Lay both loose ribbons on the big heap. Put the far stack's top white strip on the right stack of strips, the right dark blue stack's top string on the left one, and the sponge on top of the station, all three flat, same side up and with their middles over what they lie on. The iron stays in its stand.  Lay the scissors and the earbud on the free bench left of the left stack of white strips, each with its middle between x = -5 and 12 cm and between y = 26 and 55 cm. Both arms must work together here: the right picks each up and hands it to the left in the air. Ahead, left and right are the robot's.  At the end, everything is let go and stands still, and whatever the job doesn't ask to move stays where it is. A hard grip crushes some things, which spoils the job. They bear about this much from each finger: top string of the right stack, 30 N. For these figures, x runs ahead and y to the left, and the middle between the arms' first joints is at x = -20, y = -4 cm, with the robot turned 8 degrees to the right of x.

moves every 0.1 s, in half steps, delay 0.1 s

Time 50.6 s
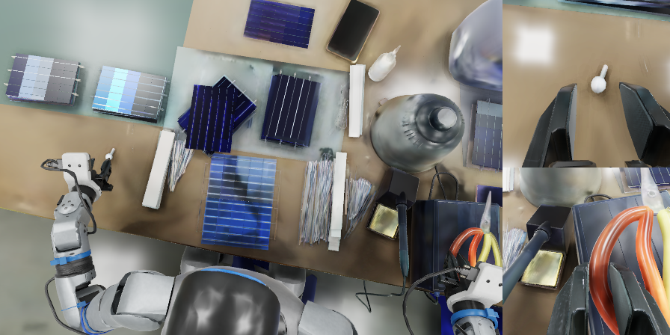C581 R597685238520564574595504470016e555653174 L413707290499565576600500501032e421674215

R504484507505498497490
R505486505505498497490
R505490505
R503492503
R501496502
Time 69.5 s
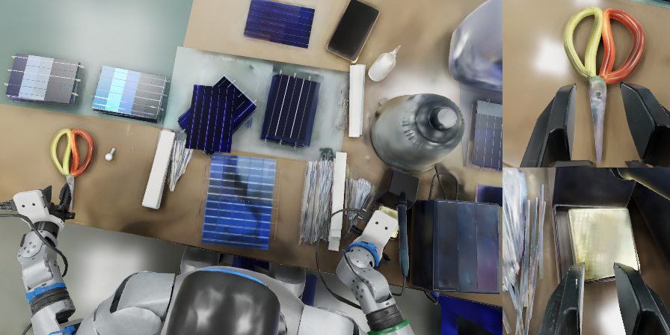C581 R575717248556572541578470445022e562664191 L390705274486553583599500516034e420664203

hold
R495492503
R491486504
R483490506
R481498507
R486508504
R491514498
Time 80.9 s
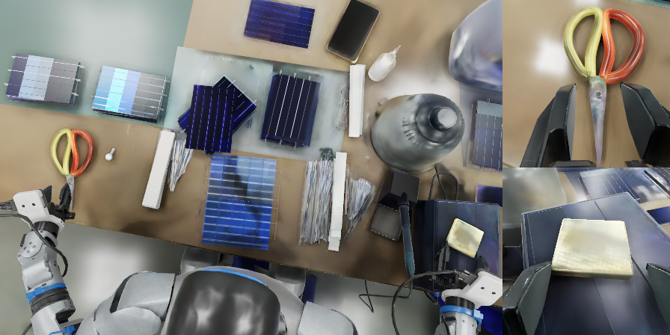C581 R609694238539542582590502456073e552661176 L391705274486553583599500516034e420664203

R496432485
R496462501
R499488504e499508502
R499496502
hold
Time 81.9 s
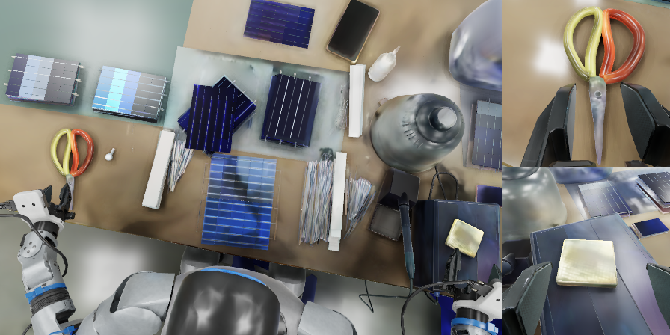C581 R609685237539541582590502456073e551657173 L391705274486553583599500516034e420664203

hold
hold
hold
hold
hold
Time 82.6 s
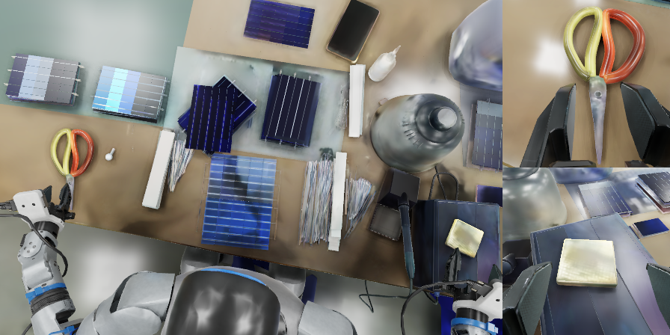C581 R609685237539541582590503456073e551657173 L391705274486553583599500516034e420664203

done
